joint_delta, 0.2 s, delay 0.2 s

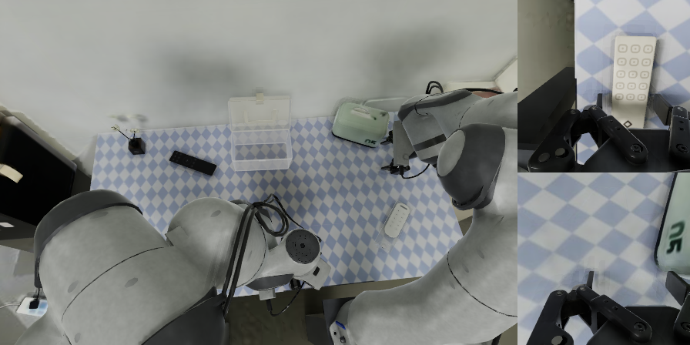R joints -23 28 -3 -125 48 148 27, 521 -445 18, 23 32 -92, 97 -15 19, 88. L joints -23 11 -30 -161 27 170 4, 179 -64 15, 1 -1 -100, 100 7 1, 66. Camera 74 35 950, 41 -4 -91, -9 -100 0

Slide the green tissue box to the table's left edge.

R507473501468480503468500 L500500500500500500500499
